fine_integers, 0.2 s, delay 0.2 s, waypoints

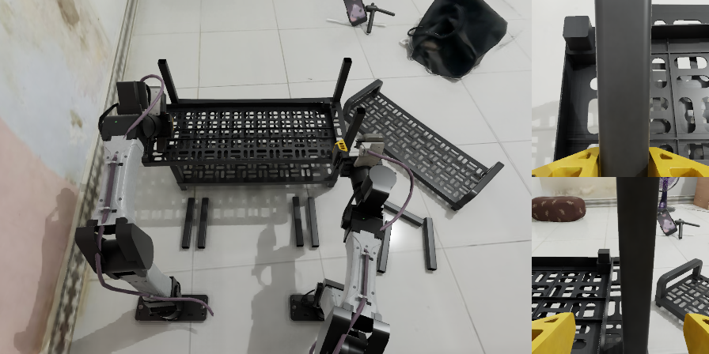R 361 -279 311, 100 2 -4, 2 -100 -1, 59. L 449 252 284, 69 2 -72, 3 -100 0, 22. Camera -117 -35 940, 51 -1 -86, 0 -100 2
36069,-27930,31146,-22489,-151,-21590,5944,44850,25221,28363,-29073,-407,-11610,2243

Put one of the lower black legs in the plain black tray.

39949,-28209,32441,-22217,-300,-21884,6021,44831,24804,23748,-29453,-463,-10494,1796
